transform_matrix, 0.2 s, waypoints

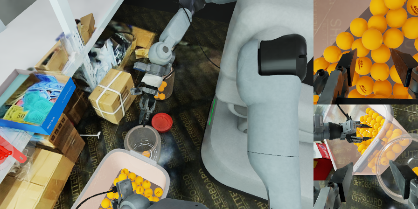R 316 225 324, -1 79 -61, 57 -50 -65, 53. L 325 496 103, 39 -14 -91, -73 -65 -21, 47. Camera 129 578 1023, 19 -54 -82, -94 -33 0
right matrix: 0.820 0.573 -0.008 0.316 0.358 -0.500 0.789 0.225 0.448 -0.649 -0.615 0.324; gripper: 0.053
left matrix: 0.563 -0.727 0.393 0.325 -0.743 -0.654 -0.145 0.496 0.362 -0.210 -0.908 0.103; gripper: 0.047

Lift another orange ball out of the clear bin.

right matrix: 0.819 0.574 -0.007 0.317 0.358 -0.501 0.788 0.225 0.448 -0.648 -0.616 0.324
left matrix: 0.567 -0.724 0.392 0.333 -0.741 -0.657 -0.141 0.493 0.360 -0.211 -0.909 0.080
